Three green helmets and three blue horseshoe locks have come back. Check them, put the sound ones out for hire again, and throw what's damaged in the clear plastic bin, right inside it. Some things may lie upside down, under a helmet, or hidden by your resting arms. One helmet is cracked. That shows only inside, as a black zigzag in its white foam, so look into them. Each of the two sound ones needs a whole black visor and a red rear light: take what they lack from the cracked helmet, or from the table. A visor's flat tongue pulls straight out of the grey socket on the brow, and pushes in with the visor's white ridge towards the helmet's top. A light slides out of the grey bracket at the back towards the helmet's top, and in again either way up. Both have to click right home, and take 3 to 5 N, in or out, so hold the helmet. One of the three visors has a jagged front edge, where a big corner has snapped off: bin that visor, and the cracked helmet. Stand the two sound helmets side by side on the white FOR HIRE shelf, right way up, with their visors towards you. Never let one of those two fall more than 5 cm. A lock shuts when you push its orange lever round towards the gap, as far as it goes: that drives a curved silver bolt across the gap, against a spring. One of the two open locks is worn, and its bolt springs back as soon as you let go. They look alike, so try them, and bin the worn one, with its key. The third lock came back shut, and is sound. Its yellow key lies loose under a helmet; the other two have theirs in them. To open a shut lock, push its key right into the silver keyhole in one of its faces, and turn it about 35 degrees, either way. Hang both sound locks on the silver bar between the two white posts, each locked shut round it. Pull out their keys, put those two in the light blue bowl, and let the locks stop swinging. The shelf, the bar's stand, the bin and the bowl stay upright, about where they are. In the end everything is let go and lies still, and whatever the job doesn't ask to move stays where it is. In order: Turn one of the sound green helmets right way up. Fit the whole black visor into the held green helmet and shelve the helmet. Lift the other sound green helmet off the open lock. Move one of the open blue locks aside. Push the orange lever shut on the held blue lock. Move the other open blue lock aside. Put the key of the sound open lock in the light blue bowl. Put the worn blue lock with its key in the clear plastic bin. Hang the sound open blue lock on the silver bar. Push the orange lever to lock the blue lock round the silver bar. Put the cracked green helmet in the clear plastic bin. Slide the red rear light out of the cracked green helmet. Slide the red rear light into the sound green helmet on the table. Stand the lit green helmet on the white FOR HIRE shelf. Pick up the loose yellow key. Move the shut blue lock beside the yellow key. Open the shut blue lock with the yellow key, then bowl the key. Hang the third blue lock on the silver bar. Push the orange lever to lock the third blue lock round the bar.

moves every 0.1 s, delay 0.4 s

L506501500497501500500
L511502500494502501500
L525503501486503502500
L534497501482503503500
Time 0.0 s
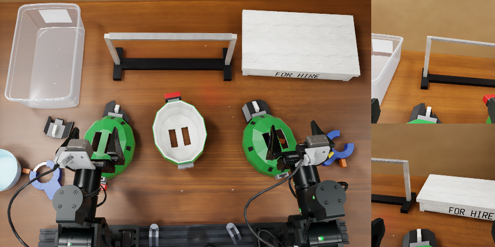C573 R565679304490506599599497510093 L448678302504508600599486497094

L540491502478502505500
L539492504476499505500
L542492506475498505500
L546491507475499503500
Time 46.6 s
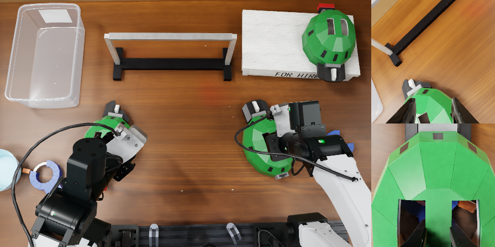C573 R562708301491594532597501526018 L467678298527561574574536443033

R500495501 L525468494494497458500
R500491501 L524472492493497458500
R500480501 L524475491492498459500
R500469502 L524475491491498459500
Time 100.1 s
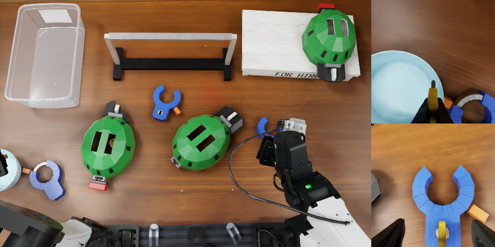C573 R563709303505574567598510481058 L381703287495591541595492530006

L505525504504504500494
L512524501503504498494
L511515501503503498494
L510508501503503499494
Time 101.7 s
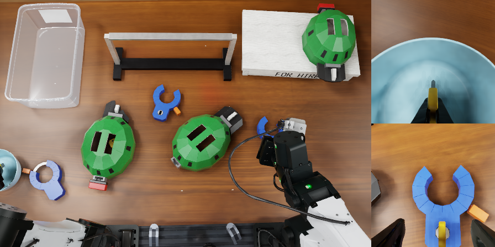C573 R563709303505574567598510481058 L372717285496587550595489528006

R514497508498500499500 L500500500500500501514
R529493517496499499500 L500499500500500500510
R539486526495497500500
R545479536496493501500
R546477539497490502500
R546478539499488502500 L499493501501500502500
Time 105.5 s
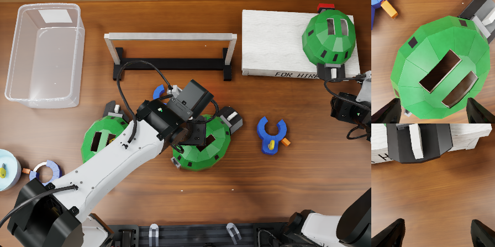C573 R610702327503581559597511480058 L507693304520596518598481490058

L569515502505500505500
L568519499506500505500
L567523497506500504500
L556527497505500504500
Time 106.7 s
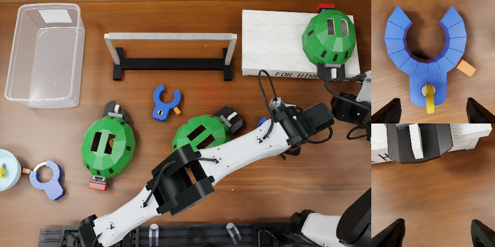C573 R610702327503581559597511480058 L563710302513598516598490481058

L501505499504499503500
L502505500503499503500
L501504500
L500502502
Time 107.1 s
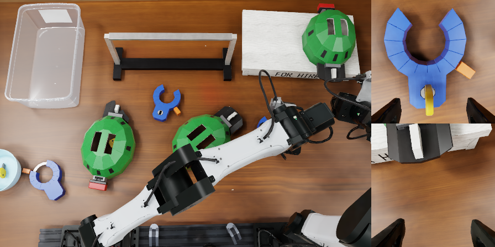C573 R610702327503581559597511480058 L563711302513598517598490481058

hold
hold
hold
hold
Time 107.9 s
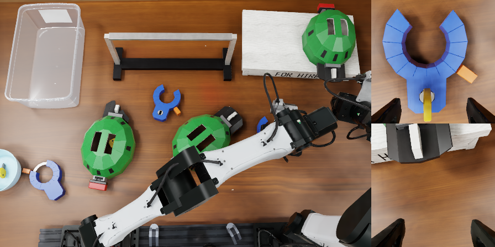C573 R610702327503581559597511480058 L564712302510597520598494482058

L499506498498500502500
L498514497497500504500
L497520496496500505500
L497524496496500505500
L497525495496500505500
L498519496497500503500
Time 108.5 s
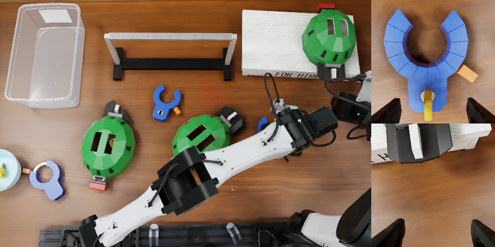C573 R610702327503581559597511480058 L563712302509598520598495482058

L500514496
L500507497
L499505496
L499505496
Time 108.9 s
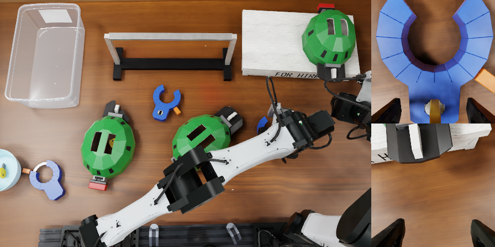C573 R610702327503581559597511480058 L562720302502599517598501482058

L499505496
L499506496
L499505496
L499505496
L499503496
L500501497
hold
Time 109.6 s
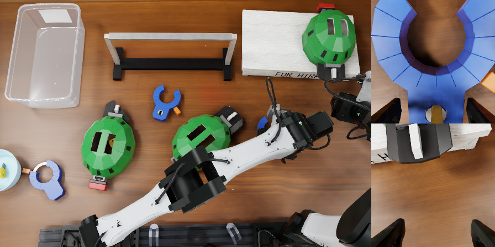C573 R610702327503581559597511480058 L562721301501599516598502482058

L501498499
L501498500
L501498500
L501498501
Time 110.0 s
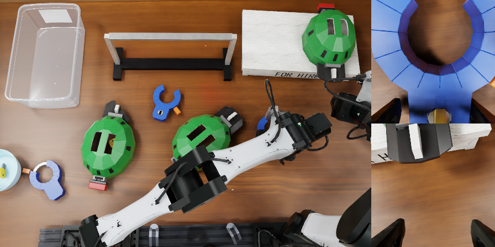C573 R610702327503581559597511480058 L561723301500599515598502482058

L501498501
L501498501
L501498501
L501498500
L501498501500500500460
L501498501500500500460
L501498501500500500460
L502498501500500500460
L502498502501500500460
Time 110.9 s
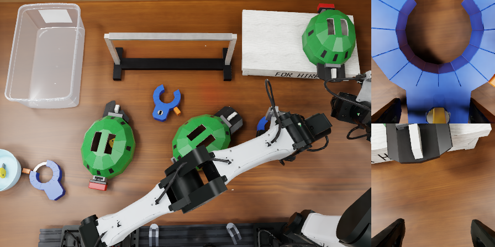C573 R610702327503581559597511480058 L561723300500599514598502482050

L501496502501500499490
L501493501
L496482503502500498490
L494470507503499496490
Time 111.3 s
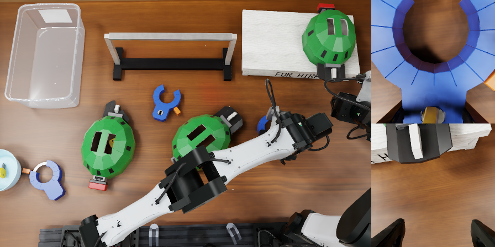C573 R610702327503581559597511480058 L562722301501599514598501482043

L476460512503498496490
L463446518503496495490
L450438525504495495490
L441440532504494495490
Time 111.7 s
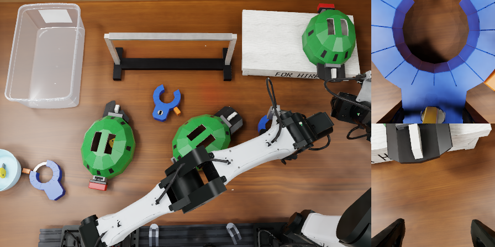C573 R610702327503581559597511480058 L562721300501599514598501482043

L435450531503494497490
L433459527503495498490
L432465523502496499490
L431467521502496499490
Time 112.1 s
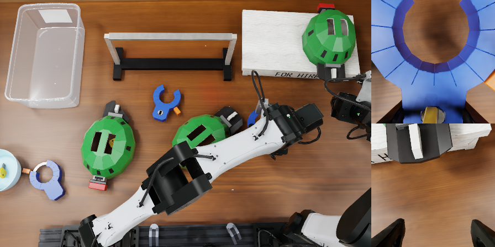C573 R610702327503581559597511480058 L550710303502599515599500486043

L430469521503497498490
L429472519503497498490
L428475519503497499490
L429478518502497499490
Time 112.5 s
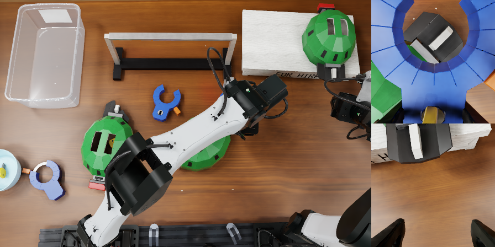C573 R610702327503581559597511480058 L529699312501599516600500495043

L428482517502498500490
L428484516502498500490
L427486514502499500490
L427487514502499500490
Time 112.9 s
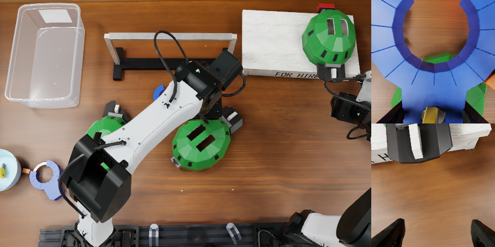C573 R610702327503581559597511480058 L507692319500599517600499502043

L428489513502499500490
L429490513502500500490
L430491513502500501490
L431491514502500501490
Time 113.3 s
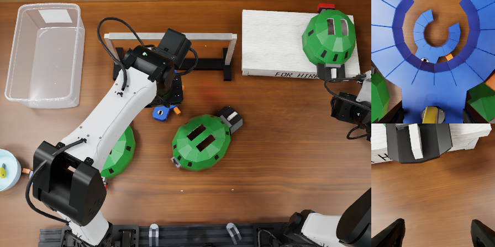C573 R610702327503581559597511480058 L483689327499598517599499510043

L432490516503500501490
L432489520504500500490
L433492523502500501490
L433496523501500501490
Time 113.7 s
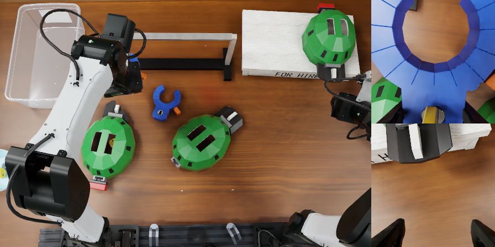C573 R610702327503581559597511480058 L459687333497598517599500517043

L434496524501500501490
L434495524502499501490
L435493526502499501490
L436493527502499501490
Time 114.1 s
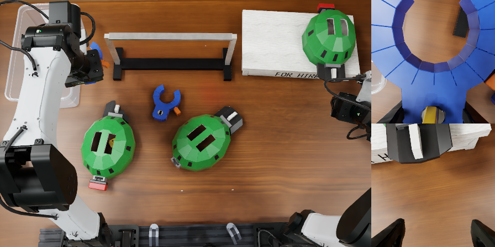C573 R610702327503581559597511480058 L436685340494598520597501523043

L446500523501499500490
L456506519500500499490
L474516511498501498490
L487523507497502498490
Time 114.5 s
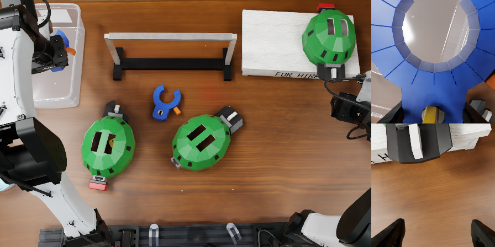C573 R610702327503581559597511480058 L417684348492598519596502528043

L495530502497502497490
L495533502
L497540499
L498544493497500497490
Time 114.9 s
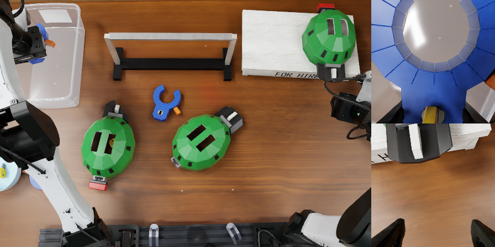C573 R610702327503581559597511480058 L401688355491598517595503530043

L498538492498500498490
L497534494
L497531493
L497528492
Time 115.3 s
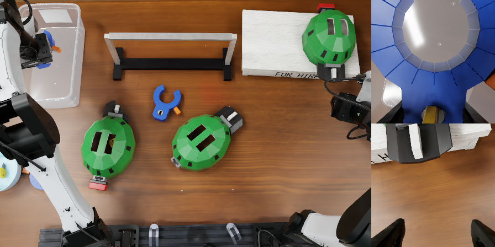C573 R610702327503581559597511480058 L401700357492599515596503529043

L497526493
L497526492
L497523492
L497520492
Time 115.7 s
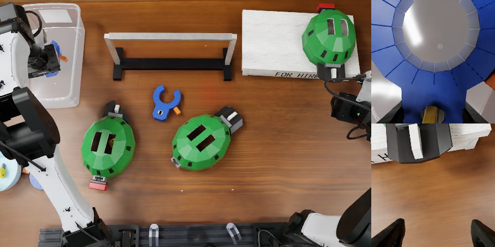C573 R610702327503581559597511480058 L401712357492599515596503529043

L497515492
L497512492
L497510492
L496509493
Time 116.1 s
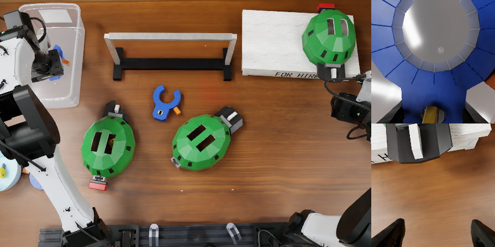C573 R610702327503581559597511480058 L401717357492598516596503529043

L496509493
L496509493
L497507494
L499505496
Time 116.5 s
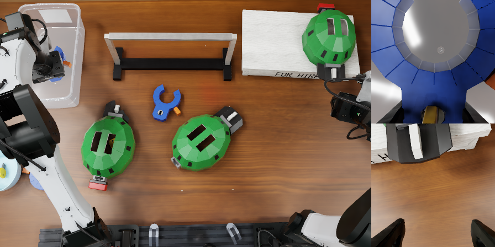C573 R610702327503581559597511480058 L401718357492598516596503529043

L500502499
hold
hold
hold
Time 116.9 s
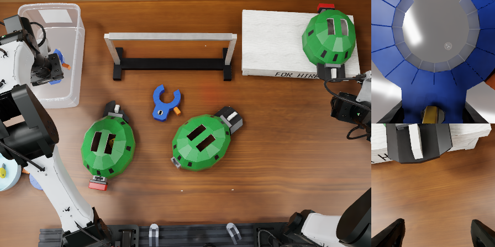C573 R610702327503581559597511480058 L400720356493599514595502530043

hold
L500500500500500500515
L500500500500500500515
L500500500500500500513
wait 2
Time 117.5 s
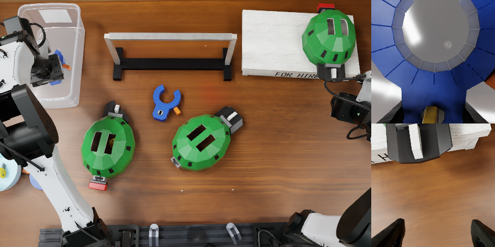C573 R610702327503581559597511480058 L400721356494599514596502529043

hold
L499496501
L499492501502500501500
L499480503504500502500
